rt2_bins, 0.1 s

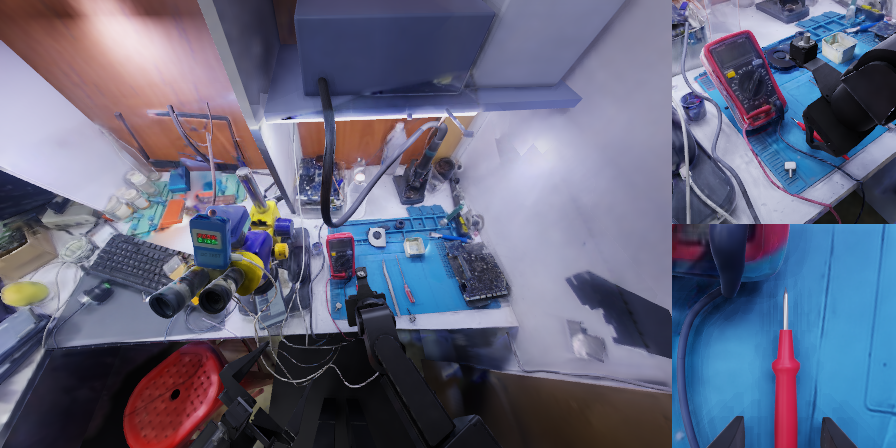R 344 -41 16, 44 9 -90, 20 -98 0, 31. L 192 112 202, 80 -50 -32, -53 -85 0, 100. Base. Camera 219 22 654, 51 2 -86, 3 -100 0

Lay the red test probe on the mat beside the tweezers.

0 127 128 128 129 128 127 255 128 128 128 128 128 128 2 128 128 128
